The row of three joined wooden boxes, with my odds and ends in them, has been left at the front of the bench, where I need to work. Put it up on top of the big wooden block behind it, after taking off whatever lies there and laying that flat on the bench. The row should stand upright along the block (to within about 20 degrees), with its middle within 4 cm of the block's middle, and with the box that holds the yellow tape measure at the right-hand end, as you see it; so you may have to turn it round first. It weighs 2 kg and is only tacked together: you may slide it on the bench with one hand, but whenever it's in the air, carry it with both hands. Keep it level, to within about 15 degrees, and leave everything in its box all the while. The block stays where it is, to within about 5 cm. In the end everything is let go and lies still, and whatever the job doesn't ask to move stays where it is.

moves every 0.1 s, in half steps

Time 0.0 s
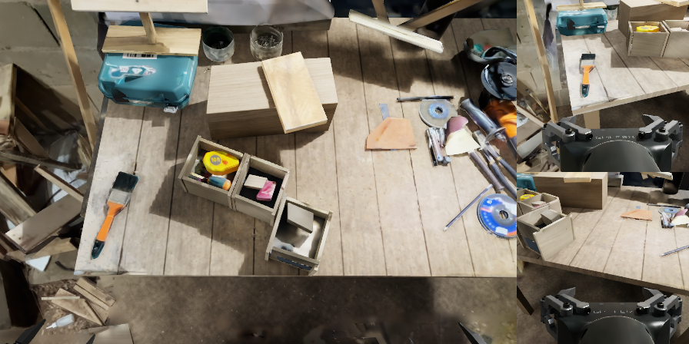C567 R582691250479560577596501526103e574648106 L410692253521560577596501474102e409638106

R492496517
R485492532502500500500
R474484553506498501500
R469482564506500501500e549526541
R467480568e558524548
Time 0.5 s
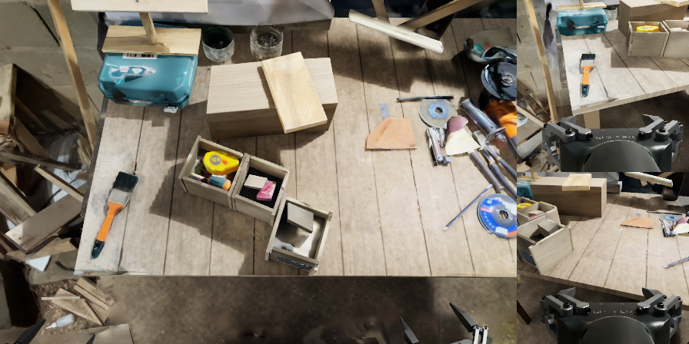C567 R578689261479558579597501525103e580653113 L410692253521560577596501474102e409638106

R474488541
R475484545506498501500
R472486555e542522548
R467482566506498501500e583500559
R478490541
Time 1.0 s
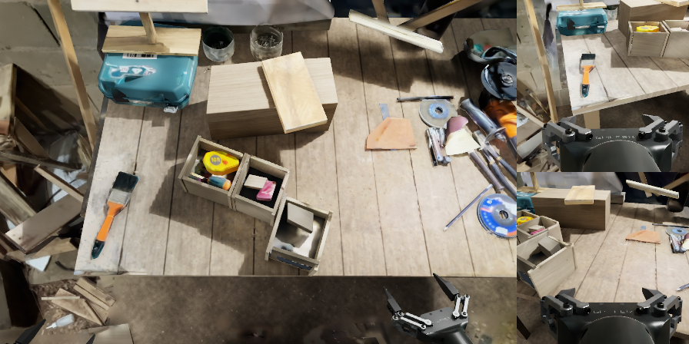C567 R571685273478555581597501526103e592657124 L410692253521560577596501474102e409638106

R480492540
R474488555502500502500e567496563
R467484566506498499500
R478492541
R479490543e549492557
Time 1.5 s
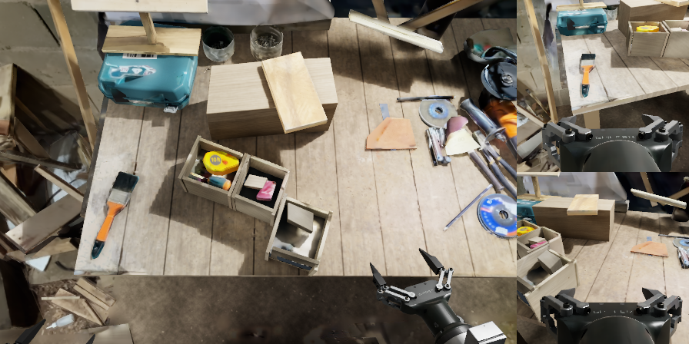C567 R565683285477552582597501526103e604657137 L410692253521560577596501474102e409638106

R476490557e563486577
R471486568504498498500
R481492542
R480492540e531492559
R476490555e540486584
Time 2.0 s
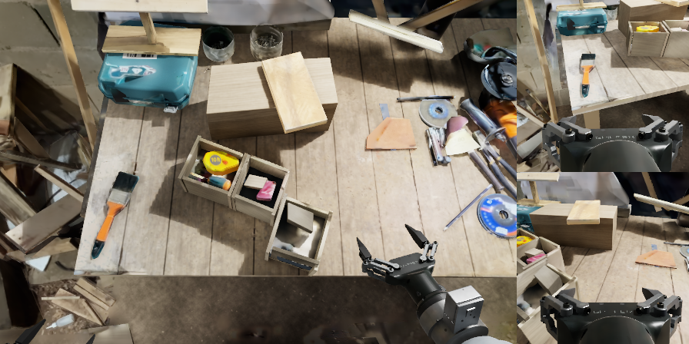C567 R559680298477552583597501526103e613657154 L410692253521560577596501474102e409638106

R472486570
R481492544
R481492544e515492563
R476494555e519486582
R474488569
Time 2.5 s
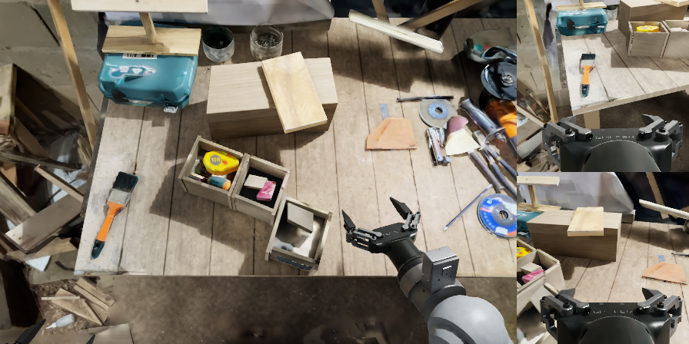C567 R553678312477552583596500526103e618655174 L410692253521560577596501474102e409638106

R483492544500500498500
R481494544498502500500e510482567
R474494557496500498500e510474585
R474488571
R485492546
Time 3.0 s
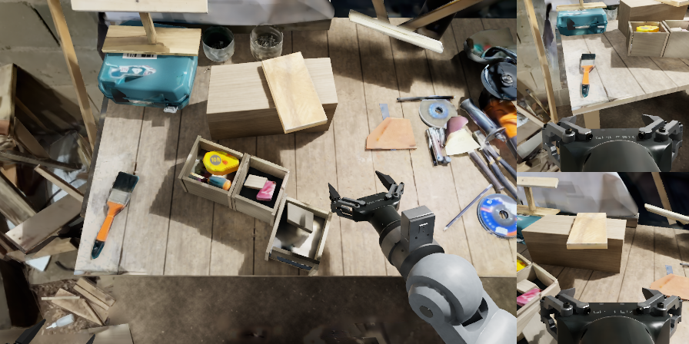C567 R547676325478553582596500526103e617653193 L410692253521560577596501474102e409638106

R481496544496502500500e499480561
R476498557494502499500e497468581
R474486573498500496500
R485492546
R483498544496500498500e490474555
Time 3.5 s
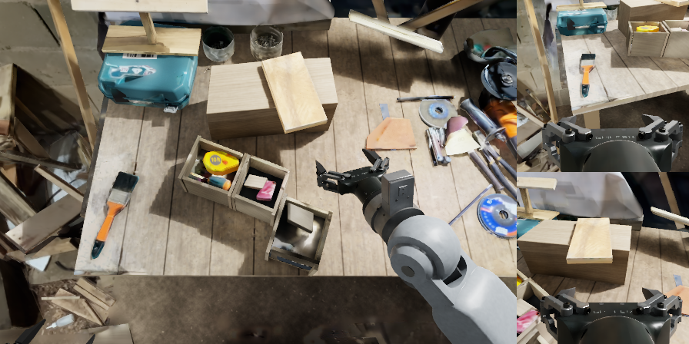C567 R541675336478556580597501526103e615649207 L410692253521560577596501474102e409638106

R476500557494500499500e486462574
R472490574496500496500
R485494548
R483496546496502498500
R478500557494502497500e475456567
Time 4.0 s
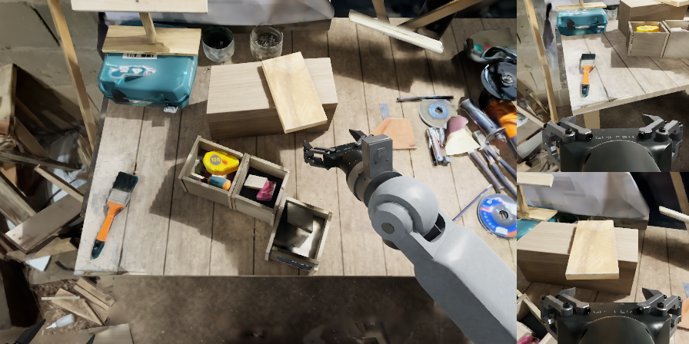C567 R535676349479561577597501526103e609642223 L410692253521560577596501474102e409638106

R470492570494500497500e466446578
R487494548
R487496548496502498500
R478500557494502499500e462460557
R469494566494500499500e455448565
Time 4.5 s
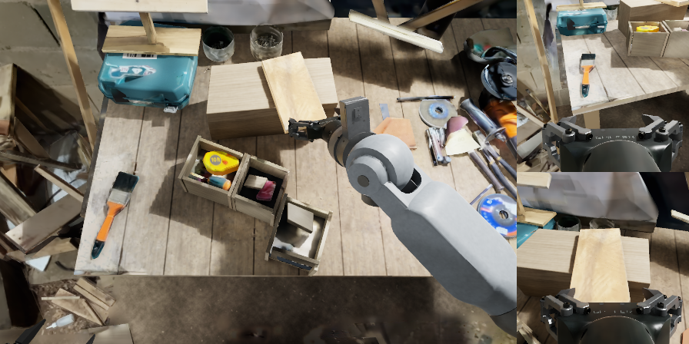C567 R528675363480565573597501526103e602632238 L410692253521560577596501474102e409638106

R487492548
R490496539496502496500
R486500536e470462536
R482494538498500498500e472456535
R494496533498500498500
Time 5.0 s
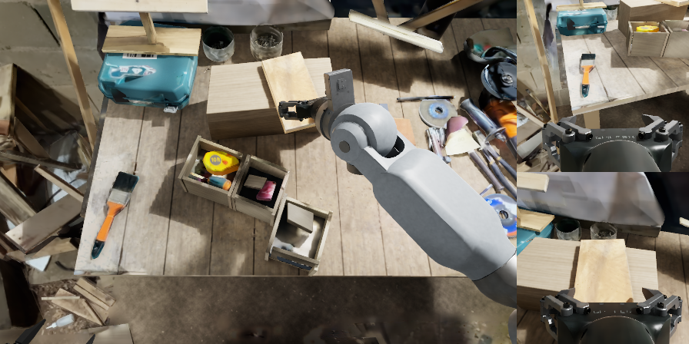C567 R524674372481568571597500526103e594623247 L410692253521560577596501474102e409638106

R495498527
R496500519
R496500515498500498500e490460517
R495498513e492450519
R500492516
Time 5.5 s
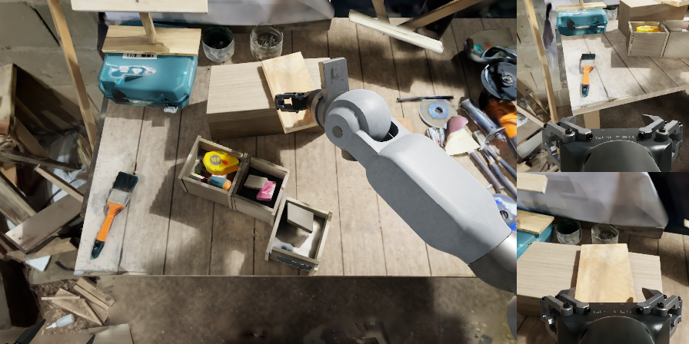C567 R522674376481569570597500526103e590617251 L410692253521560577596501474102e409638106

R500496514
R495500513
R495496513498500500500e487460513
R499496506e493462511
R507492507
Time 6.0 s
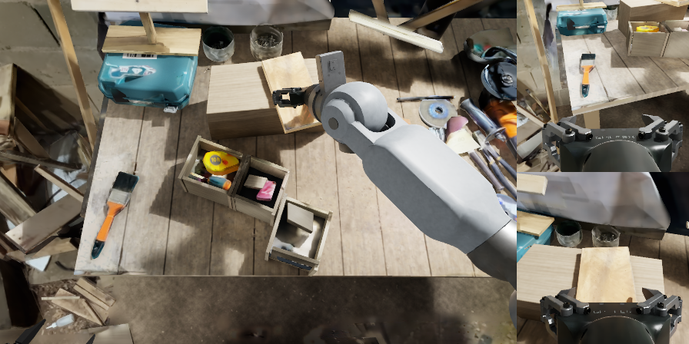C567 R521674378481570569597501526103e588612253 L410692253521560577596501474102e409638106

R502498504
hold
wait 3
R498502500
R496506498
R494510499
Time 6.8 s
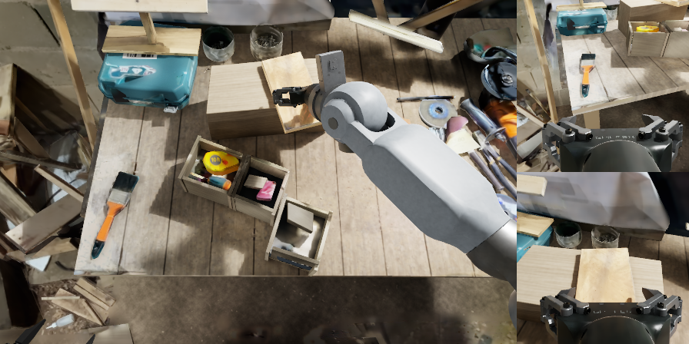C567 R521674379481569570597501526103e588611253 L410692253521560577596501474102e409638106

R494514497e494476505
R496516496e495472507
R502510500
R500510500
R500512498
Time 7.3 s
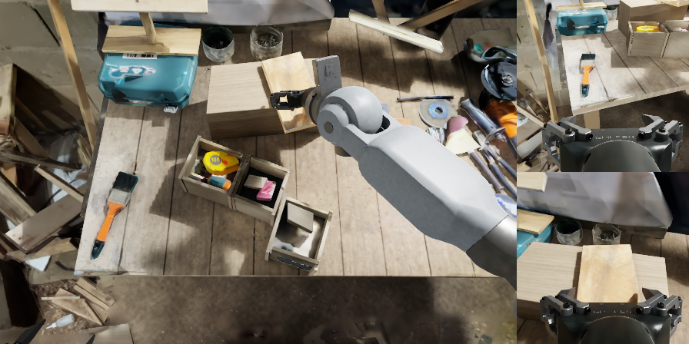C567 R520677378481569570597500526103e587608254 L410692253521560577596501474102e409638106

R500516498e494484505
R500518498e494480505
R502512502
R502512500
R500512500
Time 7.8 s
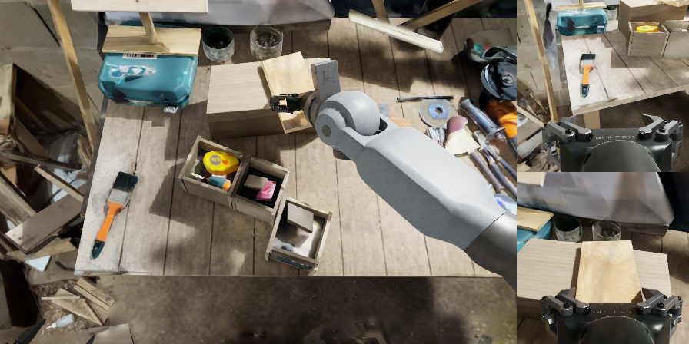C567 R520680378481569570597500526103e586606255 L410692253521560577596501474102e409638106

R500514498
R500516498e494488503
R500516498e494486505
R504510500
R502508500
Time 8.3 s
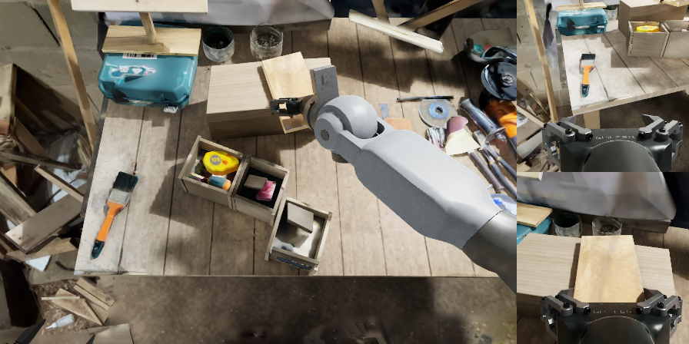C567 R520683378481569569597500526103e585605255 L410692253521560577596501474102e409638106

R500510500
R500514500
R500516498
R502518496e494494503
R501522494e494492503
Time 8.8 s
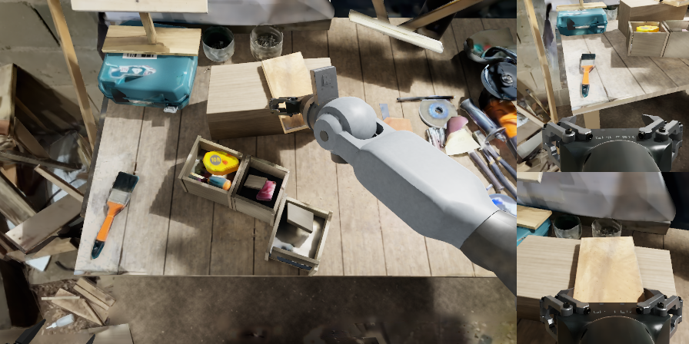C567 R520683379481568571597501525103e585605256 L410692253521560577596501474102e409638106

R500500500500500500500
hold
hold
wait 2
R500502500
R500502500500500500467
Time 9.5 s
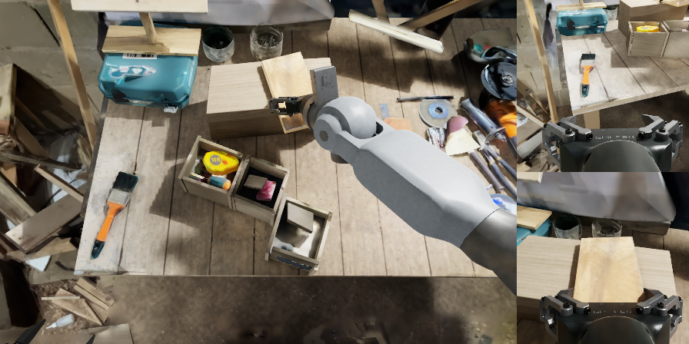C567 R520683379481568571597501525102e584604256 L410692253521560577596501474102e409638106

R500502498500500500467
R500502498500500500472
R500502498500500500471
R500502498500500500471
R500494498
R500486496
R499466492
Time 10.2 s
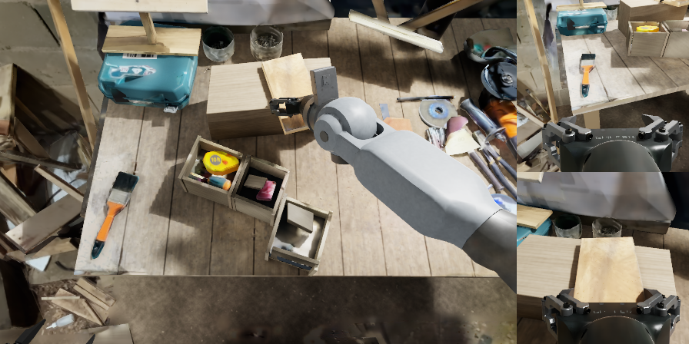C567 R520682378481569570597501525100e585603255 L410692253521560577596501474102e409638106

R501446492
R500438496
R498442498
R498464500
R500478504e500482500
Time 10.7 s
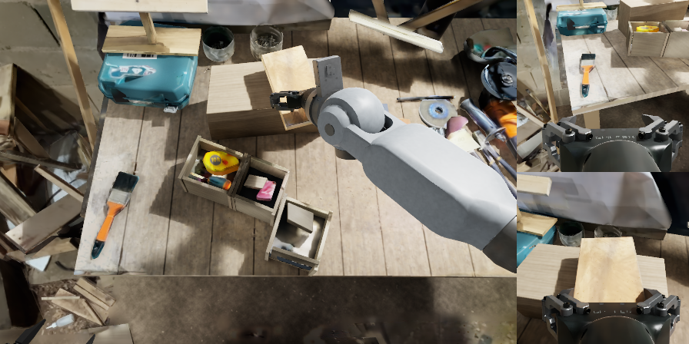C567 R520674376481569570597501526100e588598254 L410692253521560577596501474102e409638106

R502488504e498488500
R501488506
R499488506
R499488506
R498492504
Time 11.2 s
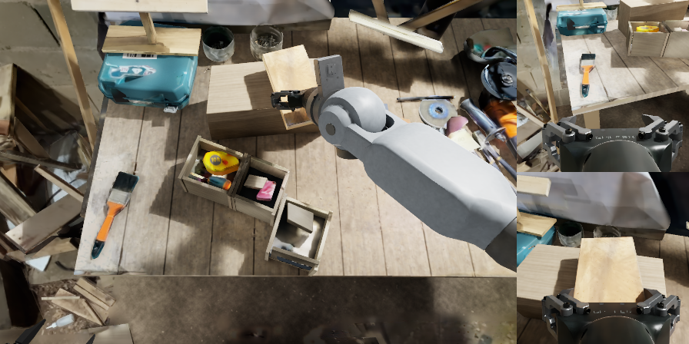C567 R520673376481569570597501525100e588597254 L410692253521560577596501474102e409638106

R498494504
R500496502
hold
hold
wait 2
R515502488
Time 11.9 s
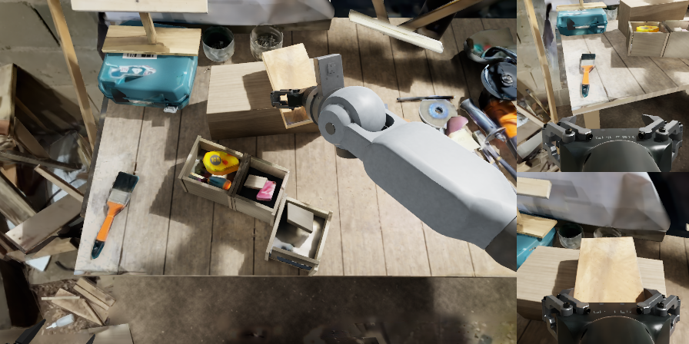C567 R520672376481568570597501526100e589597254 L410692253521560577596501474102e409638106

R528504477
R546508463
R553512454
R559512449
R534510466
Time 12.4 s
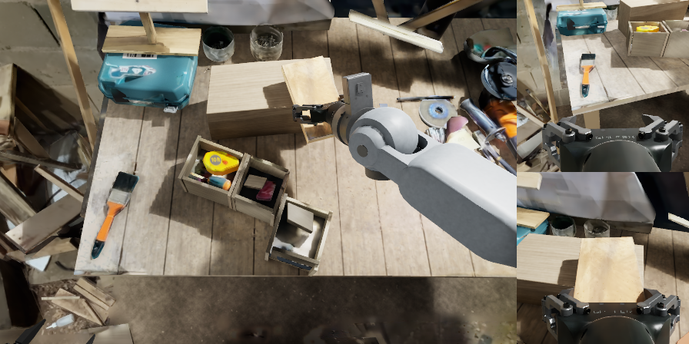C567 R531674368481568571597501525100e600596247 L410692253521560577596501474102e409638106

R532508466
R542508457
R561512449
R536510466
R530508464
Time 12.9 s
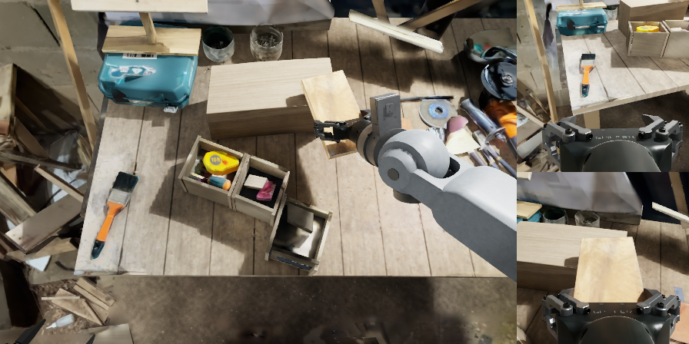C567 R542675359481568571597501525100e611595238 L410692253521560577596501474102e409638106

R540508457
R559512449
R536510466
R530508466
R540508457
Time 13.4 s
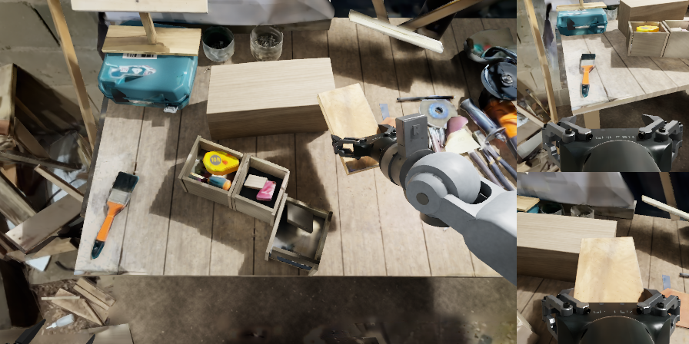C567 R552677350481568571597501526100e619595229 L410692253521560577596501474102e409638106

R559512449
R536510466
R532508466
R540510457
R559516449
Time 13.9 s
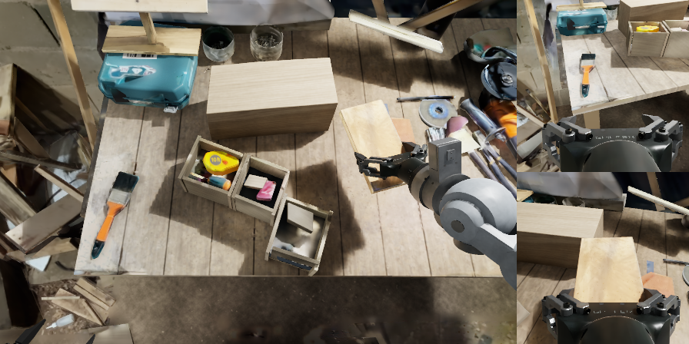C567 R565679340481568571597500525100e627595218 L410692253521560577596501474102e409638106

R534514466
R531518468
R536528462
R553542452
R532530466
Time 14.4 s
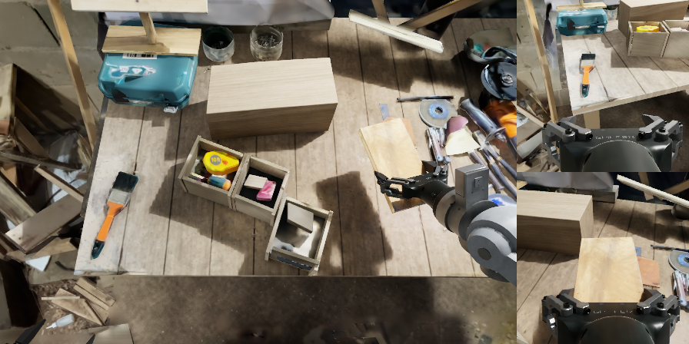C567 R575684331481568571597500525100e632597207 L410692253521560577596501474102e409638106

R523538473
R521552473500498500490
R534574464
R525552475e506522485
R516552484e502526496
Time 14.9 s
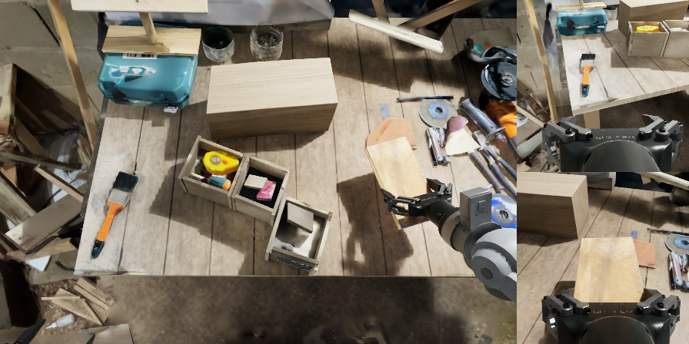C567 R580695326481568571597500526100e634600204 L410692253521560577596501474102e409638106

R509560489
R512572485
R509556487
R507546491
R503540492
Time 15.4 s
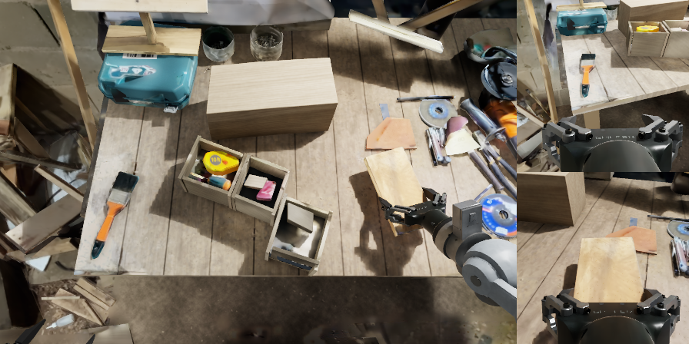C567 R582707325481567571597500526100e633604206 L410692253521560577596501474102e409638106

R503540490
R503532492
R503526494
R503522494e500514498
R501520494e500514498
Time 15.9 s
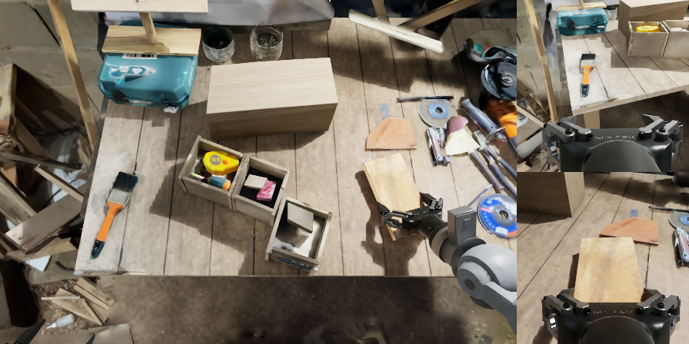C567 R583712324481568571597500526100e632606207 L410692253521560577596501474102e409638106

R501518494
R504516496
R500516496
R500516496
R499512494498498500514
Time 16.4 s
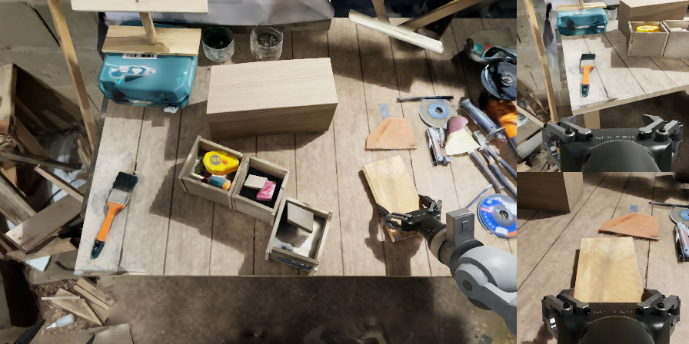C567 R583715324481568571597500526100e632608207 L410692253521560577596501474102e409638106

R500508496
R500506496
R500506496
R500506496
R500506496
R500506496
R500504496
R502504498
R500502498
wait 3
R500484498 L507498511498500500495
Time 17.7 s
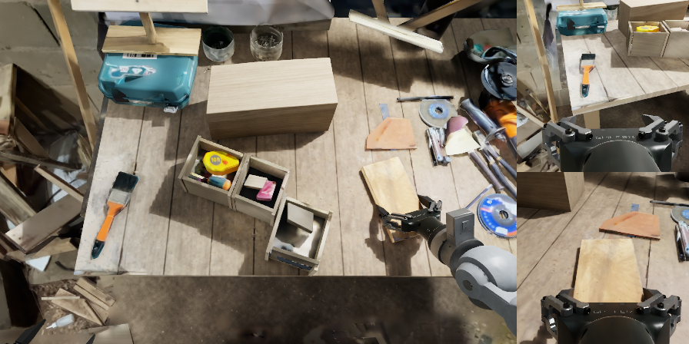C567 R583715323480568570596501527101e632607207 L410692254521560577597501474102e408639107

R500464498 L516498520498500500495
R500438504 L530492535498500500484e457510529
R497422506 L537492540496500500486e442510539
R495416507502498500500 L541490544496502500490
R496446504 L527494525
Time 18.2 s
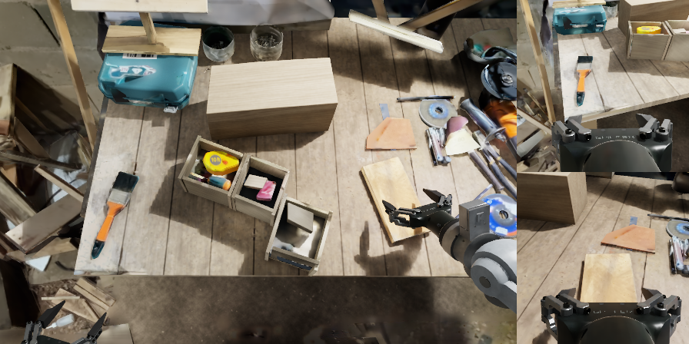C567 R583702323480569570596500527101e634603202 L416691262520563575597500475085e397642116

R478450504502486502486e506498481 L530492533498502500487e419474545
R462448498500474500486e504498483 L539494546494500501487e364442582
R474450505502480500489 L536496534496502502490
R472470503502480500483 L536496534496502502484
R462480500500472500486 L542494548494500501487e408470613
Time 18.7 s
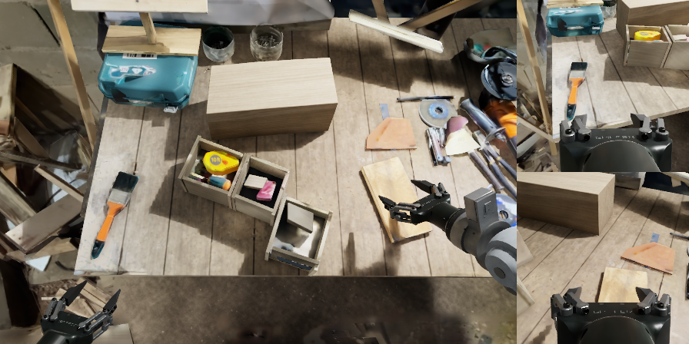C567 R576693322468569565590501543085e635602199 L423690271519565574597499476070e378637130

R472486503500478500489 L534492538496502502490e424468597
R475484507502480500483 L532498537496502502485
R464486502500472500485 L540498548494500501487
R470486505502478500489 L529492541496500502490e459480599
R473484507502480498483 L529496539496500502485e461466603
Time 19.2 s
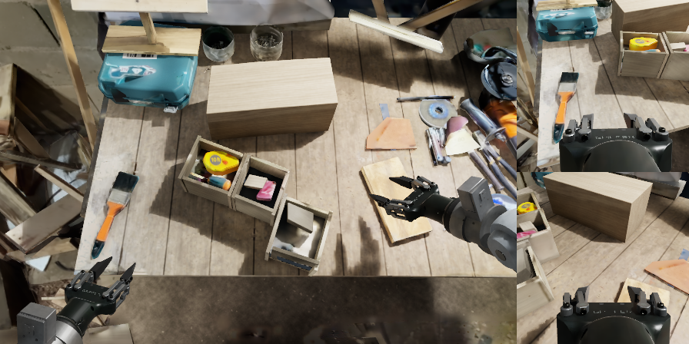C567 R566690322454569555577501564059e633601205 L433688283518568571597500476047e363633158

R462486500500472498485 L538498548494500503487
R470484505502478500490 L527496541498500502491
R473486507502478500484 L529496541498500500487e500512576
R464488500500472498486 L538500548494498501489e508520594
R470486505502480500490e489508523 L527494543498500502492
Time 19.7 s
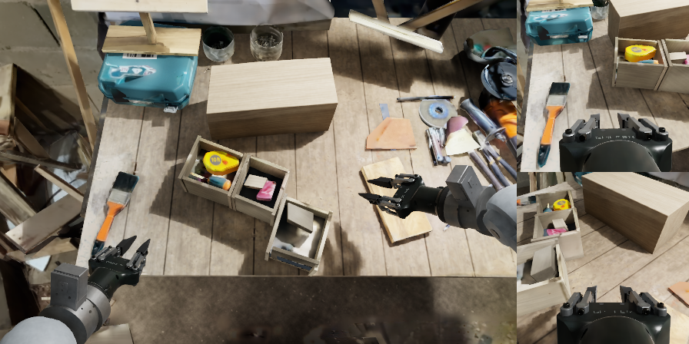C567 R556688321443570543560501580035e630600212 L441686294517571569597500477028e362634181

R471486507502478500486e489510525 L531498541498500500489
R464492500500472500488 L538500548496498500490e518510587
R468492506502478500491 L529496543498500502493e510496571
R472494505502478500489 L527500543500500502492
R464492502500472498491 L538504548498498500494
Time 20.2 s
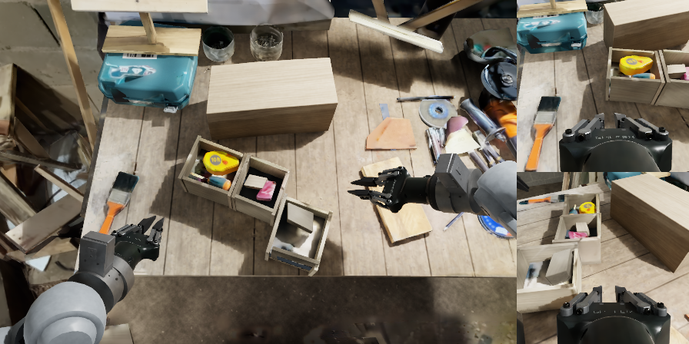C567 R548686320435570528541501591018e626602219 L450686305516572568597500477015e366638197

R470494505502480498494 L530502539498498498495e519500558
R471496507502480500495 L525502542e518498550
R470502501500476500500 L527508543502500502500
R470504505502478498500 L530506539
R478506504502482498500 L522508532
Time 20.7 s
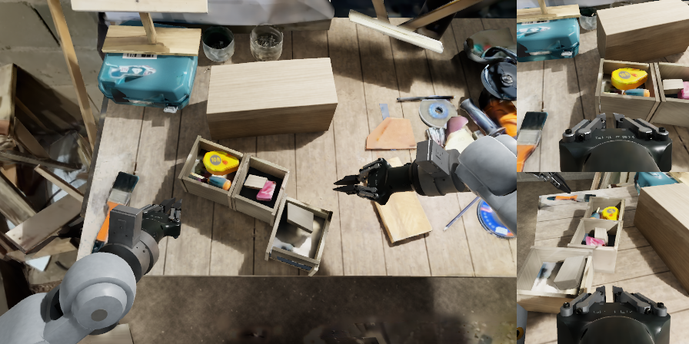C567 R540686320431570516522500598011e620602229 L458686315516571568597500477013e373641210

R482506502500484500500e481516524 L517504528502498500500e508482537
R484506502500488500500e484516518 L515504523e500470534
R488504503500492500500 L508504517
R490502501500492500500 L510504515
R492500503502494500500 L507504511e498478518
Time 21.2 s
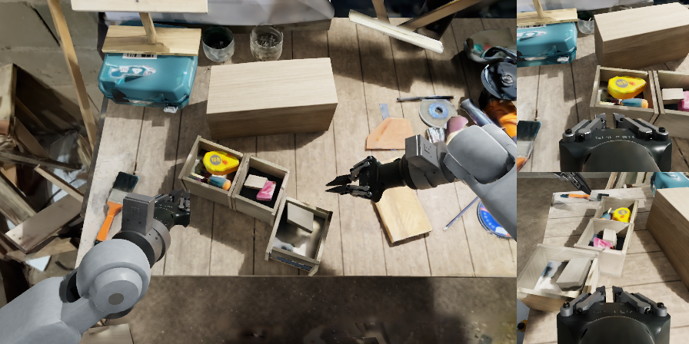C567 R536688320430571509513501599011e616604234 L462687319516571569598500478013e375639216

R494502503502494500500 L507502509e494468521
R494500501 L503502510502500500500
R494502501500496500500 L505504509
R494502501500494500500 L505504509e498476518
R494502501 L505502508e496468521
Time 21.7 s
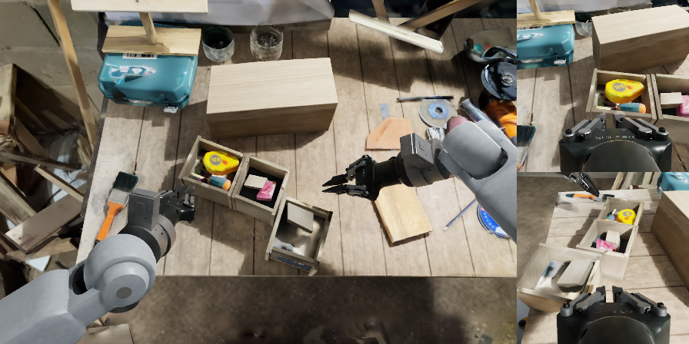C567 R534688320429571506508500600011e614604235 L463687322516570570598499478013e374634220

hold
L496504498
hold
hold
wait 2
R500512498 L500514500
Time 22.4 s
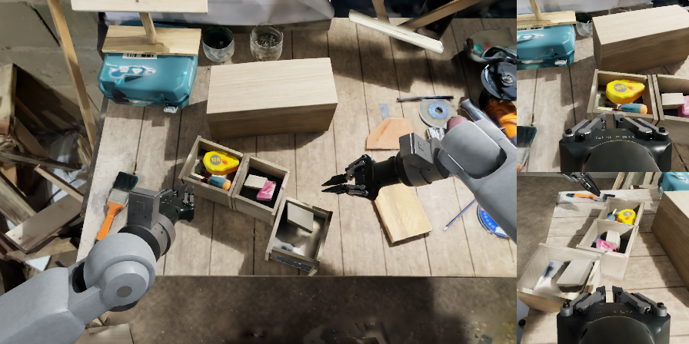C567 R534688320429571506508500600011e614605236 L463687322516570570598500478013e374632221

R497524494 L500526502
R495540491 L498544502
R495548489 L498554502e503500506
R495544489 L498550500e503496506
R497536490 L494538503
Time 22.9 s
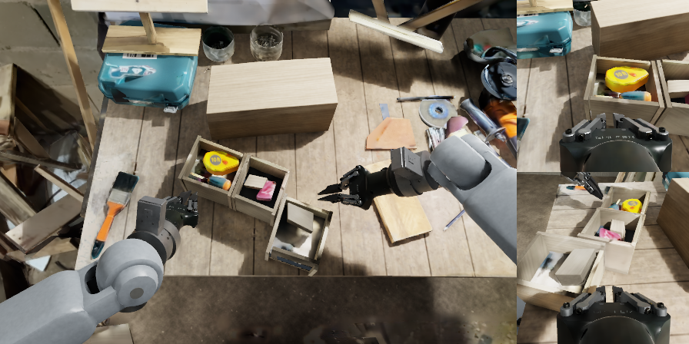C567 R533697318429571506508500600011e613608236 L463697322516570569597499478013e374632221

R497518494 L497516508
R499508494 L501508506
R497500490 L503500512
R494500485 L506498515e506486519
R494500479 L504498518e504480520
